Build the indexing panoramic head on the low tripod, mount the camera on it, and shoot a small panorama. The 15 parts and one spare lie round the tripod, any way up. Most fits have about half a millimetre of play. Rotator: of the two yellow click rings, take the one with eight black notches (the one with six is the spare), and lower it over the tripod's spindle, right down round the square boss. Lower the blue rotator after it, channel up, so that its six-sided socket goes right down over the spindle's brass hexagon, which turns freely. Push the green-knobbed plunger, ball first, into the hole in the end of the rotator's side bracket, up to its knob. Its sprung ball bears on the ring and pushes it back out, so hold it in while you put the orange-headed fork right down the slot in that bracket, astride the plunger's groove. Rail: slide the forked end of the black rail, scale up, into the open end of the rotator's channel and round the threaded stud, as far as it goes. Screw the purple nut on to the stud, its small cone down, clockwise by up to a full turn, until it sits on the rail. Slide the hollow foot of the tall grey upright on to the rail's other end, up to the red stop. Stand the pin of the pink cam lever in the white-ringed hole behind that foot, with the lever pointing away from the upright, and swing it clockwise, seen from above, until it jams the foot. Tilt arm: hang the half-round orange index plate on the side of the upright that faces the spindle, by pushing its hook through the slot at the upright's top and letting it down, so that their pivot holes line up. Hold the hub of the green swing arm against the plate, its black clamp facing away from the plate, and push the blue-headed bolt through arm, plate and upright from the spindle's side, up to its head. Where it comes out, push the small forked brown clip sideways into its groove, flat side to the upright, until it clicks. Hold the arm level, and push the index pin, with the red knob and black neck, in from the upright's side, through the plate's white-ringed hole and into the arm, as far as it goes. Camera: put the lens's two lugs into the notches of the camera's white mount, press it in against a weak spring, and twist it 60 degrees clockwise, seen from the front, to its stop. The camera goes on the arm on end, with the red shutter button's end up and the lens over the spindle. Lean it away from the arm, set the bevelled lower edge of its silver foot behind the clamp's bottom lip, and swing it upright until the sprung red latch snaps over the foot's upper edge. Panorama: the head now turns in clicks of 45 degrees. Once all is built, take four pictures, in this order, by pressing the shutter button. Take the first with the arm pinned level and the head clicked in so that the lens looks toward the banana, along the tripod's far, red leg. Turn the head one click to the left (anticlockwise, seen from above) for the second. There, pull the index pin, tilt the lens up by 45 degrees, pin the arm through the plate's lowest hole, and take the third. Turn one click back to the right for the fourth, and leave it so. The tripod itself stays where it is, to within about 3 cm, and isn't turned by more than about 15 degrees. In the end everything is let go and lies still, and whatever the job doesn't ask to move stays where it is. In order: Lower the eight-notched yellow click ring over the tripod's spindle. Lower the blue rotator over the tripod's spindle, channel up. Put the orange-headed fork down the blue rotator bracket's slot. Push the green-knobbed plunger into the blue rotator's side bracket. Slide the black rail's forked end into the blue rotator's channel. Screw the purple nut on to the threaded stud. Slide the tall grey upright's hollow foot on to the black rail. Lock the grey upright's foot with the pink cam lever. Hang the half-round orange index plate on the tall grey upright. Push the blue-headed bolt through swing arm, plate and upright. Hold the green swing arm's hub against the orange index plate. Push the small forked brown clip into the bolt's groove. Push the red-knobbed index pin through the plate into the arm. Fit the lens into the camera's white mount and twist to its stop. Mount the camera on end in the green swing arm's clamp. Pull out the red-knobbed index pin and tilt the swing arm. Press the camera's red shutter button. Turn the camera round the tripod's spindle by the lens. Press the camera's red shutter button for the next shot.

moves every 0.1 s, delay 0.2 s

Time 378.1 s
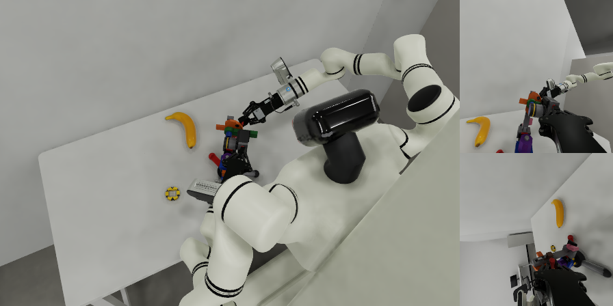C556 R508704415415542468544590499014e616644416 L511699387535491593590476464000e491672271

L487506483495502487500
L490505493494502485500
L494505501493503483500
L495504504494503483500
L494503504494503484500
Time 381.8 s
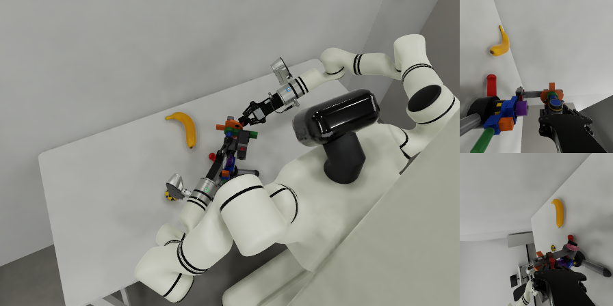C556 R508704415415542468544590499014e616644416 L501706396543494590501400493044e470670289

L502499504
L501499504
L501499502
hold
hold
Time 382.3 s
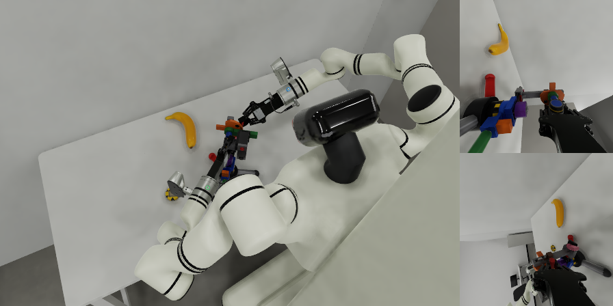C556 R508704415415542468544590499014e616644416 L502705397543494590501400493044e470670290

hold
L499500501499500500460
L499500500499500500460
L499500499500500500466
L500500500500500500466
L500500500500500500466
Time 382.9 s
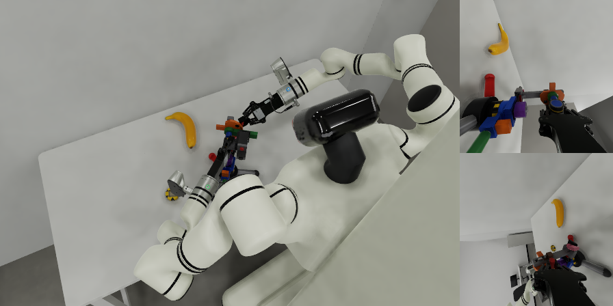C556 R508704415415542468544590499014e616644416 L502705398543495590501400494035e469670289

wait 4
R501500502
R501500504
R501500507
R500500509
R499500511
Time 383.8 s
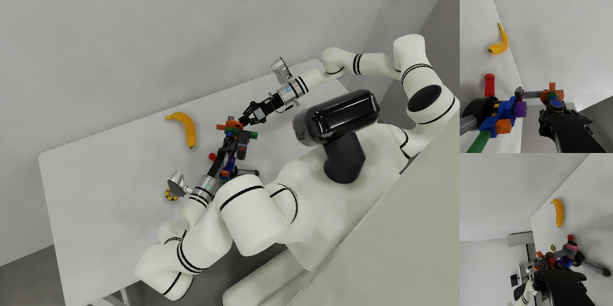C556 R509704415415542467544590499014e616644416 L502705398543494590501400493035e469670289

R499501514
R498501513
R499501514
R500502513
R502500507
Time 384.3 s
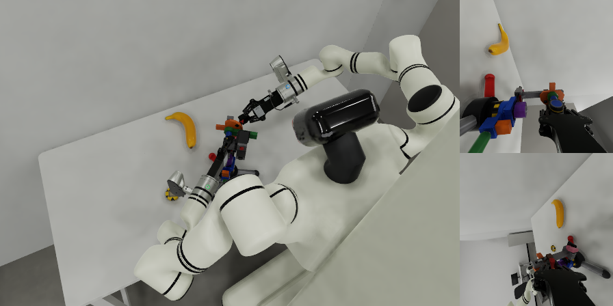C556 R508704418415541466544590499014e613645416 L501705398543495590501400494035e469670289

R501498499
R500498498
hold
hold
hold
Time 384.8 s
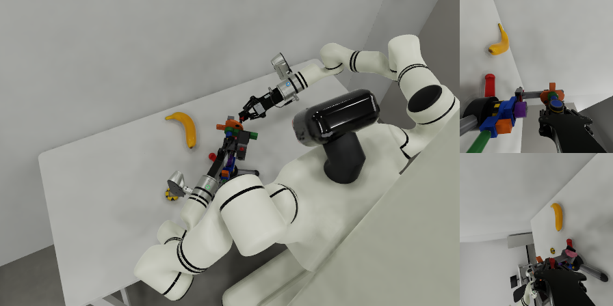C556 R509705421415542468544590499014e613645416 L502705398543495590501400494035e469670289

R501500500499500500490 L500500500501500504490
R502501500498500501490 L500501500501500508490
R500503500 L499501501501500510490
R499504499 L499501500502500511490
R499504499 L499501500502500513490
R499504499 L499501500502500513490
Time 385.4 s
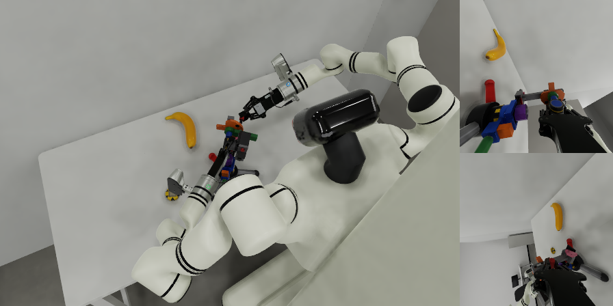C556 R509705421415541467544590498014e612646416 L502706398544498590513401491035e469669288

R499504499 L498501500502500514490
R499505499 L498501501502500514490
R499505500 L498500501502500514490
R498505499 L499500500502500515490
R498504499 L498500500502500514490
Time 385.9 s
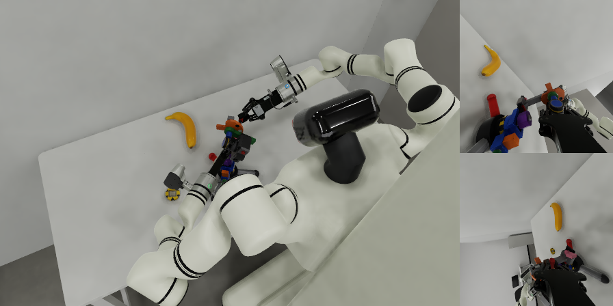C556 R508707421415540467544590498014e611647415 L501706398544505590538408487035e467666285

R498504498 L498500500502500513490
R499504499 L499500500502500513490
R499504499 L499500500502500512490
R499504499 L498500501501500510490
R499504499 L498500501501499509490
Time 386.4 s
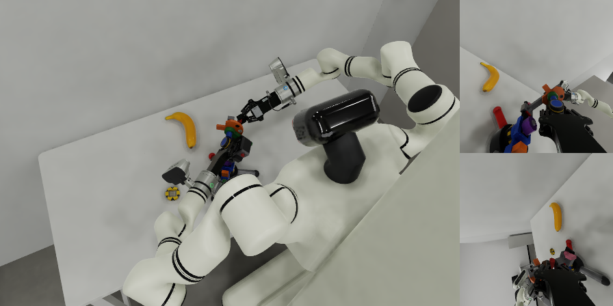C556 R507709421414540467543590497014e609649415 L501707398542513590559421484035e467665281

R500503499 L499499501501499506490
hold
hold
hold
hold
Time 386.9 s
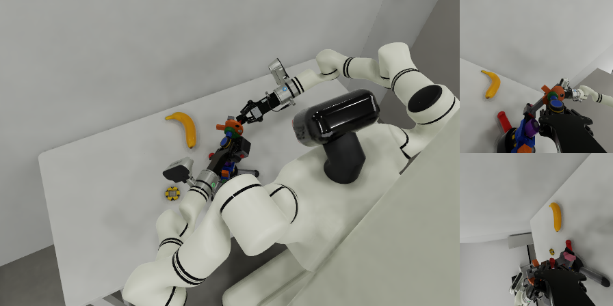C556 R507710421414540467543590497014e608650415 L500707398540516590567428483035e467664280

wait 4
R501500500498500500490
R501501499496501500490
R500501499495502501490
R502502499494502501490
R501501499496501501490
R499500496
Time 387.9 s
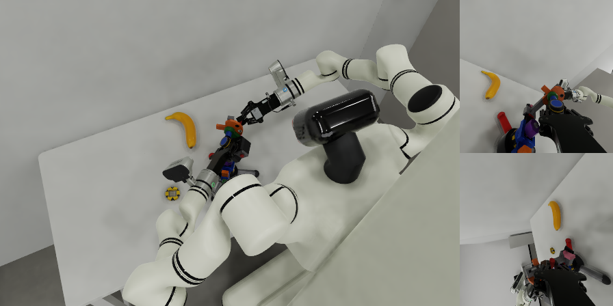C556 R507711420414539466543590493014e607651414 L500707398539516591568428483035e467664280

R499499497
hold
R501500502
hold
R501500500
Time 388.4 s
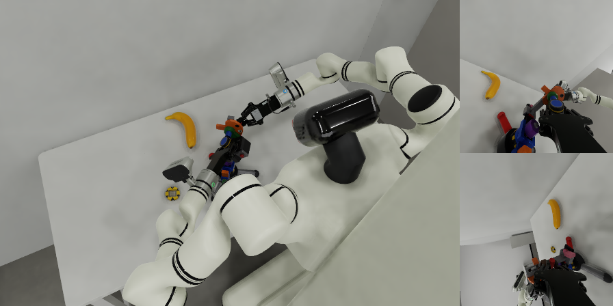C556 R507711419414537465542590491014e607652414 L500707398539516591568428483035e467664280

R500499499
hold
R500500498
hold
R500500498
R500500497
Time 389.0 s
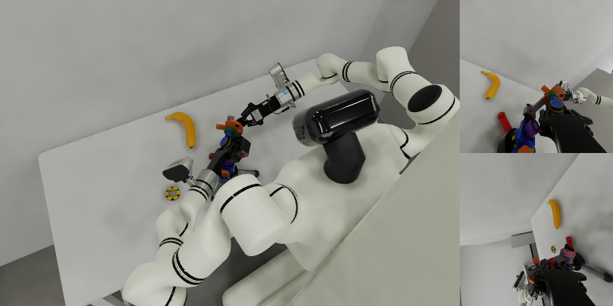C556 R507711419414537466542590491014e607652414 L500707398539516591568428483035e467664280

R500500496
R500501496
R500501496
R500501496
R500501496
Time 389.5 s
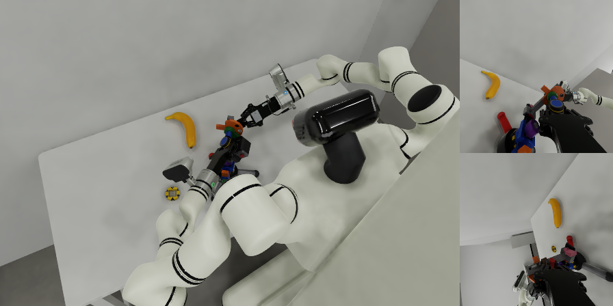C556 R506710417413537466542590491014e609652414 L500707398539516591568428483035e467664280

R500501495
R501501495
R501500496
R500500496
R500501496
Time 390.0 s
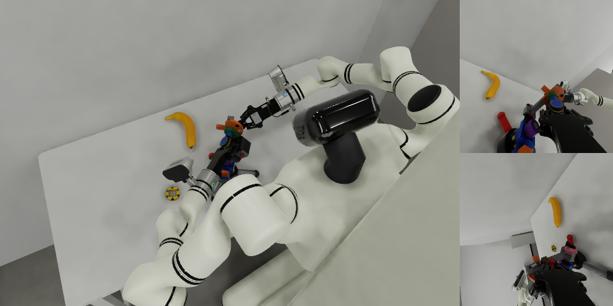C556 R506710416413537466542590491014e610652413 L500707398539516591568428483035e467664280

R500501496
R501500497
R501500496
R501501497
R500501497
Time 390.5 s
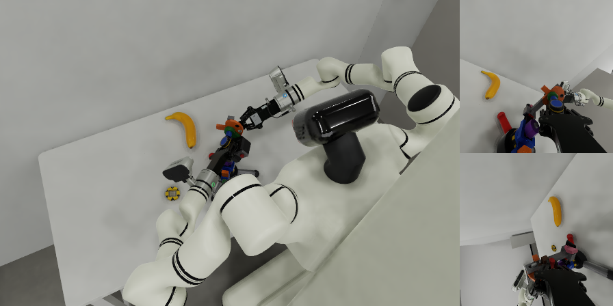C556 R506710415413537466542590491014e611652413 L500707398539516591568428483035e467664280

R500500497
R500500497
R501500497
R501500497
R500500497
R500500497
R500500498
R500500500
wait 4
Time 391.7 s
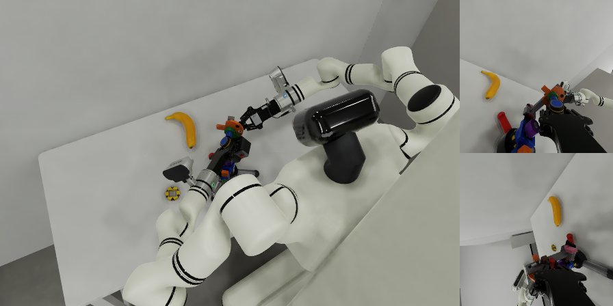C556 R506711415414537466542590490014e611652413 L500707398539516590568428483035e467664280

L500500500500500500514
L500500500500500500511
L500500500500500500509
hold
hold
hold
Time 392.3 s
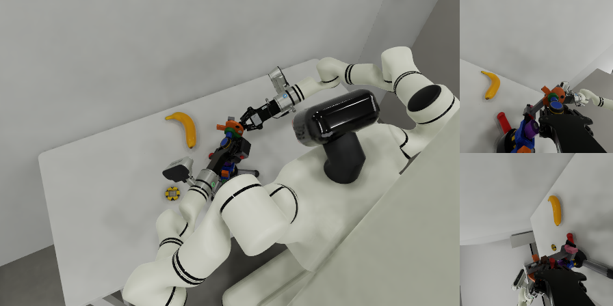C556 R506711414414537465542590491014e611652413 L500707398539516591567428483045e467664279

L497500491
L493498483
L483497477500501499460
L475494475501502498460
L476496479501501498469
L475496482502501497489
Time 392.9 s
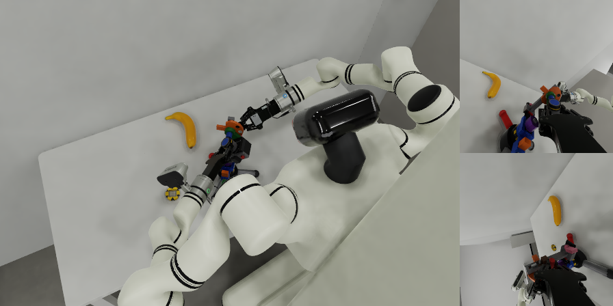C556 R506711414414537466542590491014e611652413 L496704391541514590566427481021e466661276

L471493482503502496500
L468492484504502496500
L495499484506501497500
L520505484507499498500
L522506488504500498500
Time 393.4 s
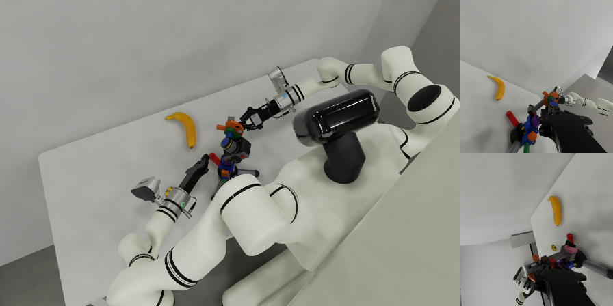C556 R506711414414537466542590491014e611652413 L484701382545506589561425474000e464658276

L521508495501498499500
L528509499502497501500
L535511499501498501500e518509493
L519507500e508504497
L513504501501498499500
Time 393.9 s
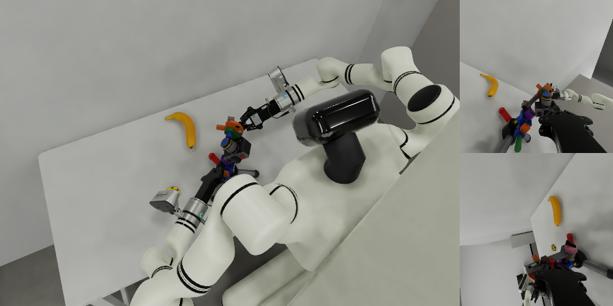C556 R506711414414537466542590491014e611652413 L497705378543500590562428470000e472664273

L516506502
L520508501500499500500
L515505501
L513504501500499500500
L507503500
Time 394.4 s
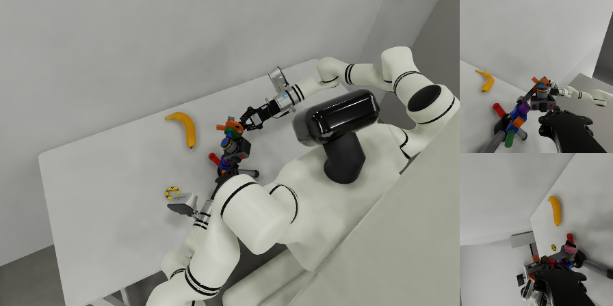C556 R506711414414537466542590491014e611652413 L506707379541499591564429470000e478667272

L505502502
L504502505
L505501506
L506501506
L506501506501500500500
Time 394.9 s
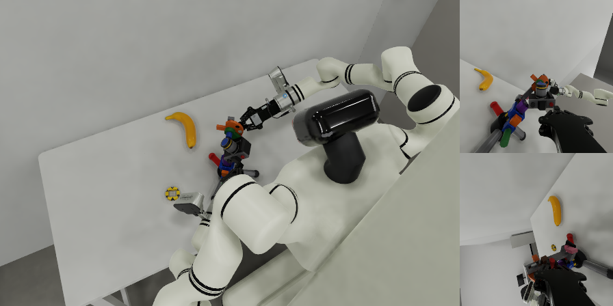C556 R506711414414537466542590491014e611652413 L509708380540498592564429471000e480668272

L505501505
L502501502
hold
L500502499
L500502499
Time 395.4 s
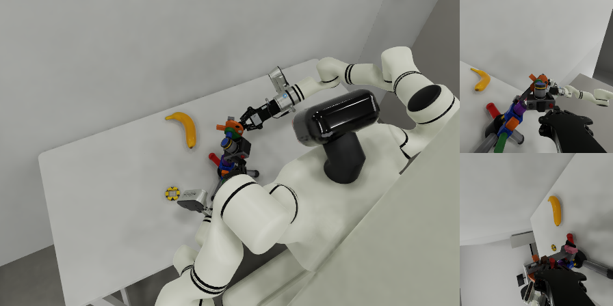C556 R506711414414537466542590491014e611652413 L511708383540497592564429470000e481670274

L500502499
L500502499
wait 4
L501501502
L502502503501500500500
L503502504502500500500
L503501505503500500500
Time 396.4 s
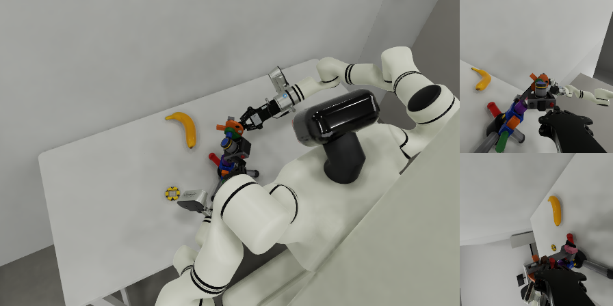C556 R506711414414537466542590491014e611652413 L511709383540498592564429470000e481670274

L502501505
L502501505502499499500
L501500505
L500499505
L499499504
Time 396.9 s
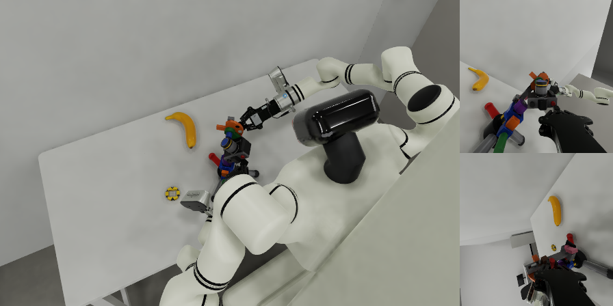C556 R506711414414537466542590491014e611652413 L512710384540495592564430468000e483673277

L498499504
L498499504
L499499504
L499498504
L499498504
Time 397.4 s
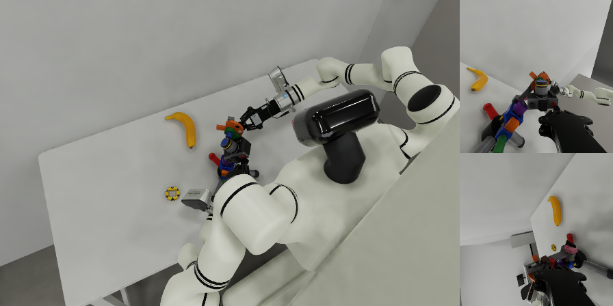C556 R506711414414537466542590491014e611652413 L513711386540494592564430468000e483673278

L499498505
L499498505
L498498504
L500500500
hold
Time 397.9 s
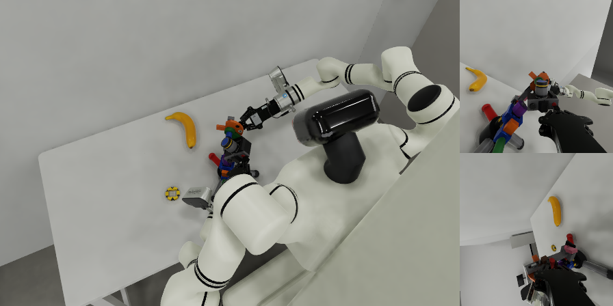C556 R506711415414537466542590491014e611652413 L513710387540494591564430468000e483674279

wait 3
L499499501
L500499502
L500500502
L500500502
L499500502
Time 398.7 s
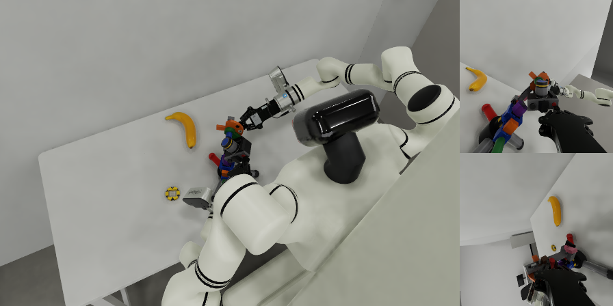C556 R506711415414537466542590491014e611652413 L513710387540494592564430468000e484674279

L499500502
L499500502
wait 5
L498500496
L497501492
L496500489
L497501488
R503500499500505500490 L496501490500502500500
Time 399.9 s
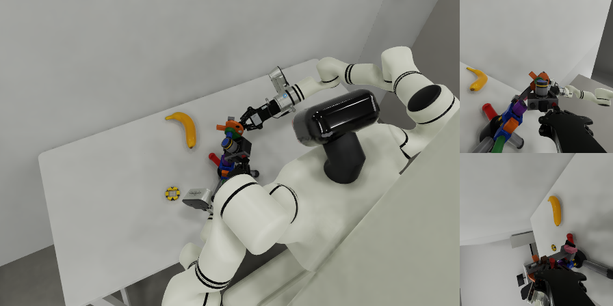C556 R506711414414537466542590491014e611652413 L513710385539494592564430468000e484674278

R505500498500509500490 L494500492
R510502498500512500490 L492499494500503500500
R511502498500514499490 L490499494500503500500
R512502497500515499490 L488499495500503500500
R512502496500515500490 L489499495499504499500
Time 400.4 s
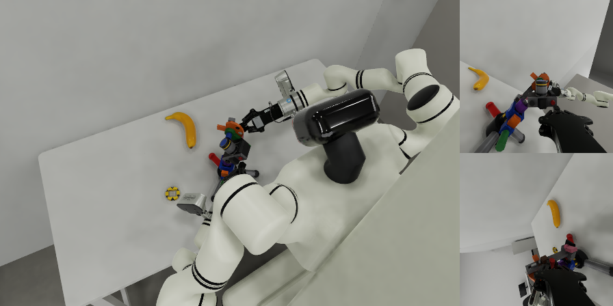C556 R508710413410537477540590486014e621652410 L510710382542494591563430466000e481672278

R512502494499516500490 L488498497499504499500
R512503493499516499490 L487498497500503500500
R511502492499516499490 L487499498500503500500
R510502492499517500490 L487499498500504500500
R509502491499516500490 L487498500500504500500
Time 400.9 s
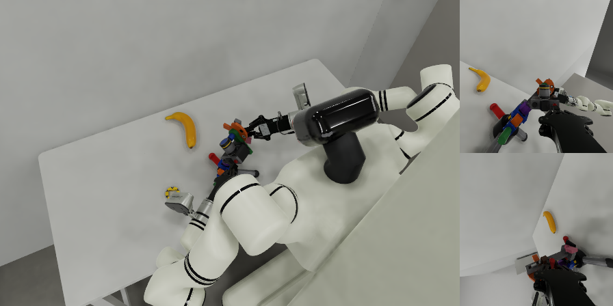C556 R512710409407537502535590475014e635656399 L504710380547494588560428463000e475671281

R507502491499515500490 L489498501500503500500
R504501495499510500490 L494498500
R503501495499508500490 L495498500500502500500
R504501495500508500490 L493499501500503499500
R504501494499509500490 L493499501
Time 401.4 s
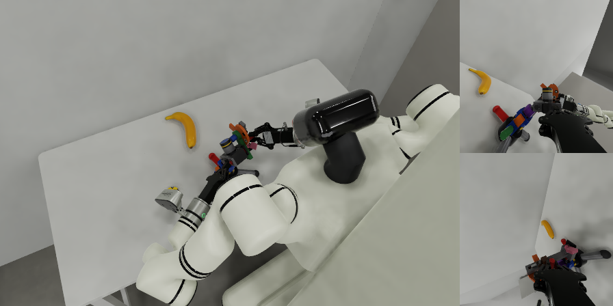C556 R515710405410537523529590468014e641666383 L499709380551494586558428461000e471670286

R503501495499509500490 L495498502500502500500
R503501495500509500490 L495498502
R503501496500507500490 L495499501
R502502499499504500490 L498499500
R501501500
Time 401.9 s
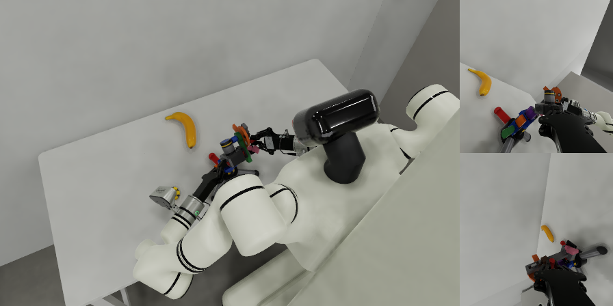C556 R517710402414537536524590465014e640673369 L496709381553494584556428459000e469670290

hold
hold
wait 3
L502500500500504498500
L503500501501507497500
L506499504502505498500
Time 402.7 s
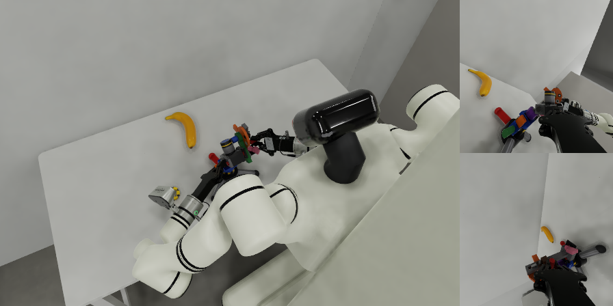C556 R517710402415537538523590463014e640674366 L495709381554494584555427459000e469670291

L507498504
L505500502
L503501501
L504501501
L504501501
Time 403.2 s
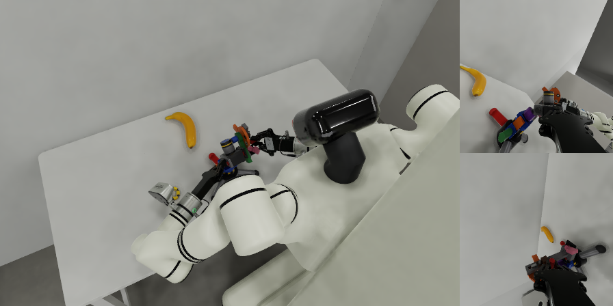C556 R517710402415537538523590463014e640674366 L496708382558491581551427455000e469671298

L504501500
L504501500
L504501500
L504501500
L503501500
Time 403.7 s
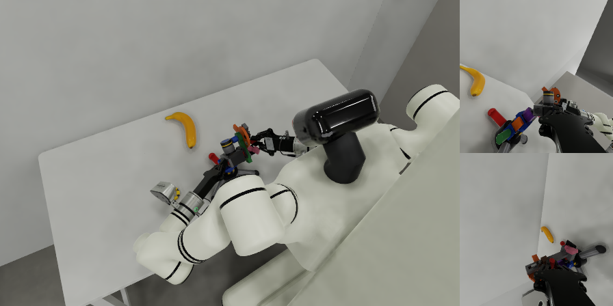C556 R517710402415537538523590464014e640674366 L497708383558491581551427455000e469671297

L500500500
hold
hold
hold
hold
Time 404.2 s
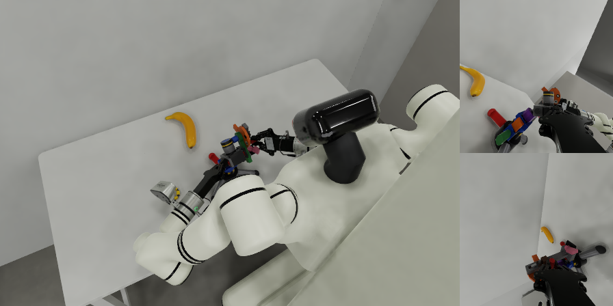C556 R517710402415537538523590464014e640674366 L497708383558491581551427455000e469671297

R499500500500500500515
R499500500500500500515
R500501500500500500512
R501500502
R501501503
R501501502
hold
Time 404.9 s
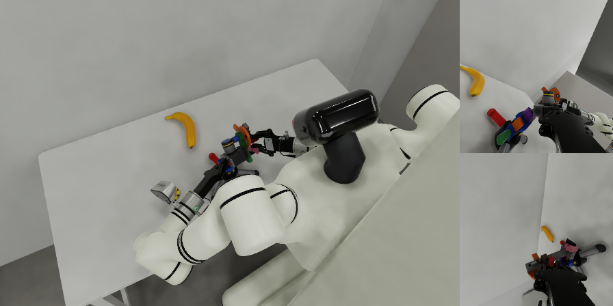C556 R517710402415537537523590463027e640674366 L498708383558491581551427455000e469671297

R508497498 L493500496
R515494494 L487501491
R523492493 L483499486
R526493495 L484496484
R525495497 L486497485
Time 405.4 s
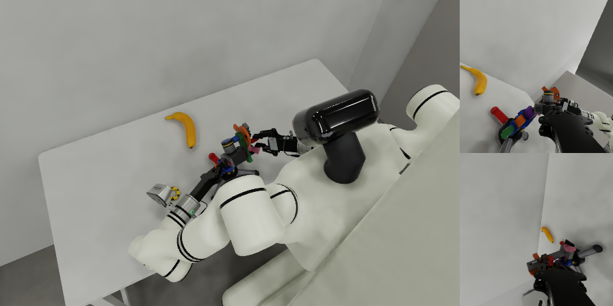C556 R521709401415537538523590464028e643672364 L495709380559491580551427455000e469671298

R519496497 L488498488
R515497498 L491497490
R512497500 L494497492
R510498500 L495498492
R508498500 L495498493
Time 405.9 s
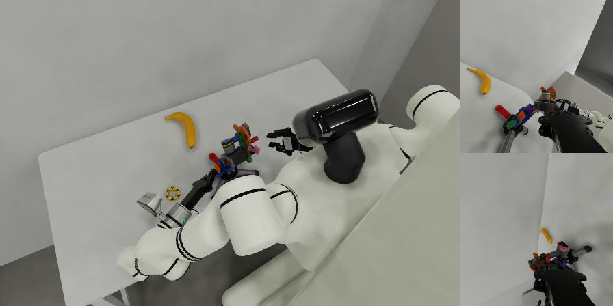C556 R531706400415537538523590464028e651664358 L490707373559491580551427455000e468670299

R508498499 L495498494
R508497499 L496498494
R507498500 L496499494
R505498500 L496500495
R503499499 L498500498
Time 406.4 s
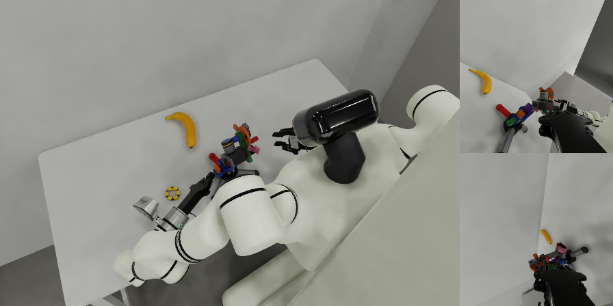C556 R535705400415537538523590464028e654660355 L488706370559491580551427455000e467670297

hold
hold
hold
hold
L499500500500499500540
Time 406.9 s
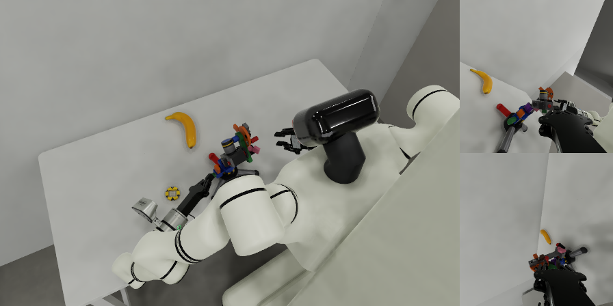C556 R536705400415537538523590464028e655659355 L487706369559491581551427455000e467670297

L499500500500499500540
L499500500500499500540
L499499500501500500525
L499500500500500500512e501501503
L501499502
hold
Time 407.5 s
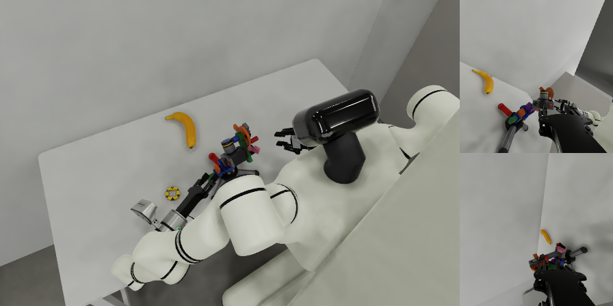C556 R536705400415537538523590464028e655659355 L487706369558491581551427455052e467670297

hold
hold
hold
hold
hold
